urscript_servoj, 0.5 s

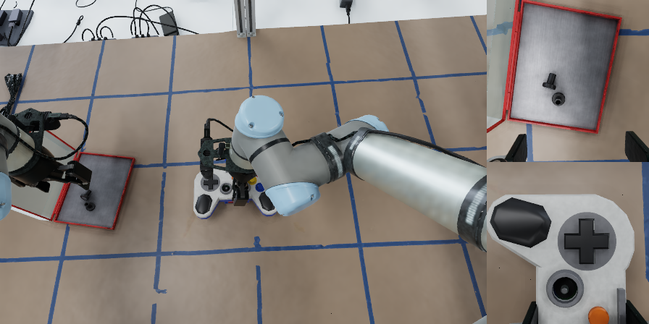R joints 115 -65 108 -138 -80 -65, 463 42 59, 0 21 -98, 100 0 0, 74. L joints -68 -87 -122 -61 90 21, 441 404 152, 0 0 -100, 0 -100 0, 87. Camera 171 -12 823, 42 4 -91, -3 -100 -6
servoj([2.0086, -1.1404, 1.8784, -2.4038, -1.3936, -1.1429]) # right
rq_move(39) # right
servoj([-1.1924, -1.5250, -2.1376, -1.0597, 1.5649, 0.3658]) # left
rq_move(1) # left

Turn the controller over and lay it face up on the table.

servoj([2.0128, -1.1263, 1.8726, -2.4049, -1.4029, -1.1414]) # right
rq_move(156) # right
rq_move(0) # left
